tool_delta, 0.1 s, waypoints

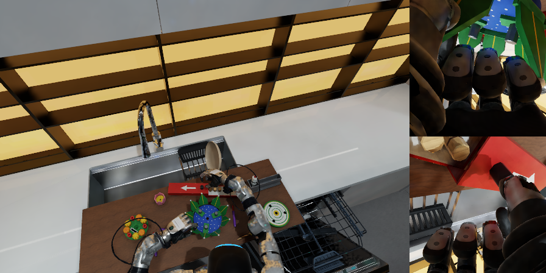R -9 937 465, -63 72 -29, 56 16 -82, 24, tips 13 -88 144, 10 -123 142, 12 -90 92, 28 -90 92, 44 -95 87. L -53 914 244, 58 81 -2, 63 -43 65, 4, tips -4 104 130, -7 119 129, 0 97 84, 14 99 85, 28 102 82. Camera 1038, -1 78 63, 100 1 0

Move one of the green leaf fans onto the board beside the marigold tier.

R491495494503500496504t500499500i500501500 L500500500501502500496t500500500i500500500
